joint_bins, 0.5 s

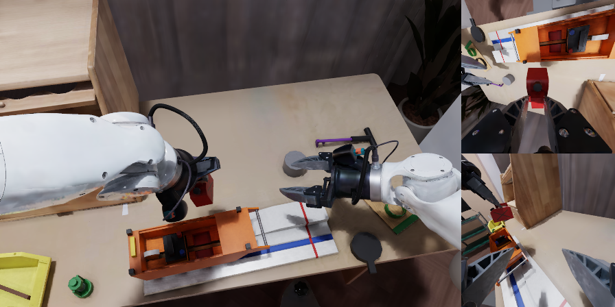R joints -51 -12 24 -96 74 4 42, 426 -197 164, 38 84 -38, 81 -50 -29, 85. L joints -50 -72 56 -115 -6 -8 -21, 420 12 234, 34 -30 -89, 5 95 -30, 22. Camera 88 -12 817, 54 -8 -84, -14 -99 0

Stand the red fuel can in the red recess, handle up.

137 138 128 133 115 169 120 255 129 111 123 110 119 165 116 0
